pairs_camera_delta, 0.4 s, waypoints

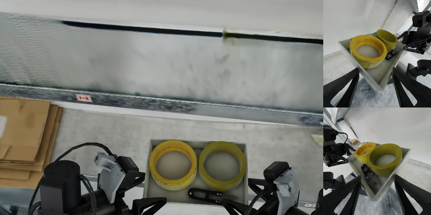R 150 164 690, -68 -32 66, 73 -40 55, 72. L -23 159 711, 84 -18 51, 52 50 -69, 72. Camera 899, -5 -52 -85

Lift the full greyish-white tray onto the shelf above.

R: position x=-22 y=+22 z=-106 rotation rx=+3.2 ry=-7.3 rz=-5.1 grip=-1 | L: position x=+12 y=+19 z=-108 rotation rx=+4.1 ry=+8.7 rz=+5.4 grip=-1
